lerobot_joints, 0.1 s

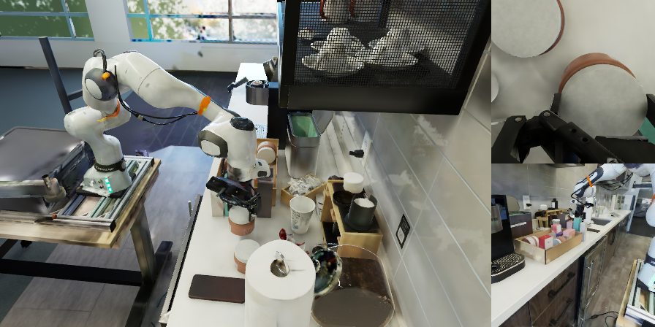R joints -40 31 17 -92 -11 121 -82, 615 -303 112, -2 -1 -100, -88 47 1, 84. Camera 729 -1108 862, -10 83 -55, 99 12 0
{"j1.pos": -39.9, "j2.pos": 31.2, "j3.pos": 16.8, "j4.pos": -91.5, "j5.pos": -11.0, "j6.pos": 121.4, "j7.pos": -82.5, "grip.pos": 96}

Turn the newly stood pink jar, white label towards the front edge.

{"j1.pos": -39.0, "j2.pos": 36.6, "j3.pos": 17.4, "j4.pos": -86.1, "j5.pos": -11.6, "j6.pos": 121.5, "j7.pos": -86.3, "grip.pos": 50}
